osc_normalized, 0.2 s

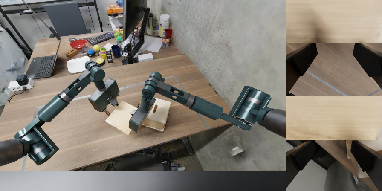R 425 17 147, 7 13 -99, 86 -51 0, 68. L 510 170 150, -9 -13 -99, -86 51 1, 67. Base. Camera 106 -1 791, 61 0 -79, 0 -100 0

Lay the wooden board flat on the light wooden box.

[0.029, -0.064, 0.004, 0.000, 0.000, 0.015, -0.72, 0.021, -0.057, 0.003, 0.003, -0.002, 0.016, -0.68, 0.000, 0.000, 0.000]
